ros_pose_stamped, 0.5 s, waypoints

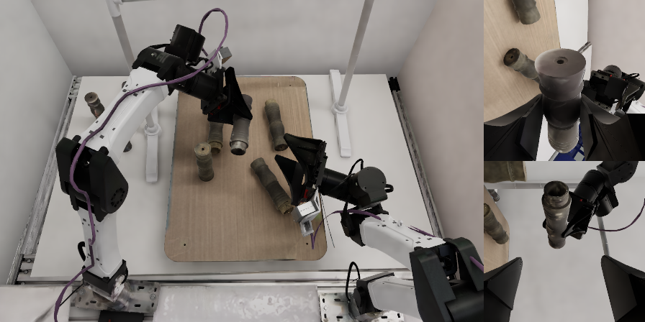R 278 -82 278, 25 96 13, -6 -12 99, 89. L 366 15 286, 11 -79 -60, -5 -61 79, 37. Camera -141 -3 961, 50 1 -87, 5 -100 1
right_pose: {position: {x: 0.2776, y: -0.0819, z: 0.2781}, orientation: {x: 0.075, y: 0.656, z: 0.744, w: 0.105}}
right_gripper: {position: 0.0892}
left_pose: {position: {x: 0.3659, y: 0.0151, z: 0.2865}, orientation: {x: 0.895, y: 0.002, z: 0.062, w: 0.441}}
left_gripper: {position: 0.0365}

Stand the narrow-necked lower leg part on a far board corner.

right_pose: {position: {x: 0.2802, y: -0.0787, z: 0.2829}, orientation: {x: 0.065, y: 0.657, z: 0.744, w: 0.102}}
left_pose: {position: {x: 0.3601, y: 0.0035, z: 0.2962}, orientation: {x: 0.883, y: -0.023, z: 0.059, w: 0.466}}
left_gripper: {position: 0.0000}
